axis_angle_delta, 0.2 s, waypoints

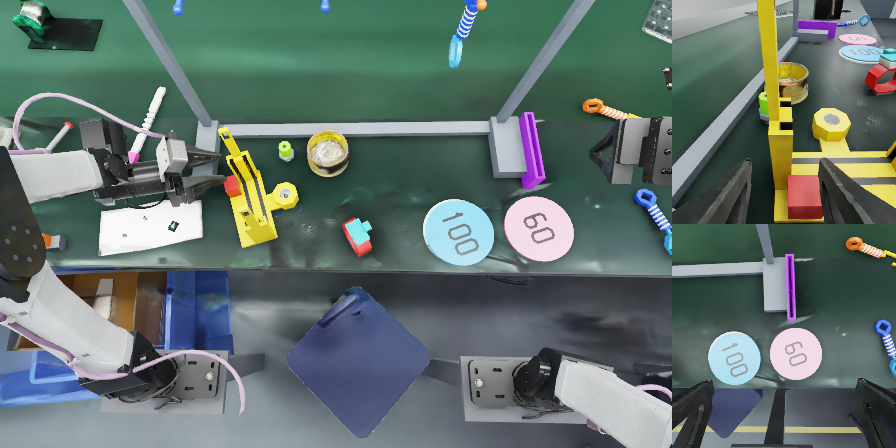R 281 -351 294, 45 3 -89, 0 -100 -3, 90. L 360 238 79, 30 -92 -26, -95 -31 0, 43. Camera 55 3 715, 30 2 -95, 2 -100 -2

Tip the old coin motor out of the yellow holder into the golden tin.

right position: 0.0 0.0 0.0
left position: 0.5 -0.9 -0.4; rotation: 0.64 0.02 0.77 0.6; gripper: 4.4
